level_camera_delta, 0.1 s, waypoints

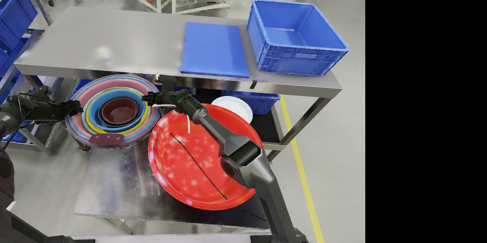R -82 583 545, -45 65 61, -89 -35 -28, 55. L -394 579 454, 14 80 59, -90 35 -26, 55. Camera 701, 4 80 60, 100 -4 0

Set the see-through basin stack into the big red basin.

R502502500502499498460 L501508500498503500461
